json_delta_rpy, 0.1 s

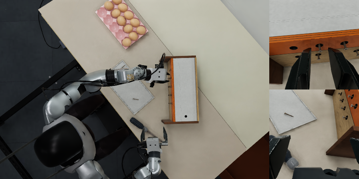R 282 -163 113, 50 71 -49, 85 -50 16, 82. L 462 -7 109, 67 -53 -51, -62 -78 -1, 24. Camera 288 -3 1221, 2 3 -100, 83 -56 0

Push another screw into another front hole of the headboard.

{"left": {"position": {"x": -7.7, "y": 5.6, "z": -0.2}, "rotation": {"roll": 0.0, "pitch": 0.2, "yaw": 0.7}}}
